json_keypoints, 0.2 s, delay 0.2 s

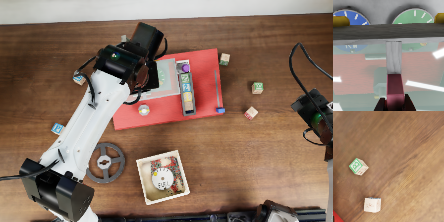R 270 -359 230, 56 -22 -80, -69 -66 -29, 88. L 379 84 225, 36 -1 -93, 11 -99 6, 11. Camera 34 36 895, 36 -2 -93, -4 -100 1
{"right": {"points": [203.0, -332.3, 326.3, 307.0, -323.2, 246.2, 233.0, -394.8, 214.5]}, "left": {"points": [335.1, 85.5, 336.6, 380.4, 68.5, 225.7, 376.9, 99.2, 223.9]}}

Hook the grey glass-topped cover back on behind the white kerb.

{"right": {"points": [202.7, -332.1, 326.4, 307.0, -323.1, 246.6, 232.7, -394.8, 214.6]}, "left": {"points": [355.1, 89.5, 302.3, 396.7, 83.4, 189.5, 394.4, 103.2, 189.3]}}
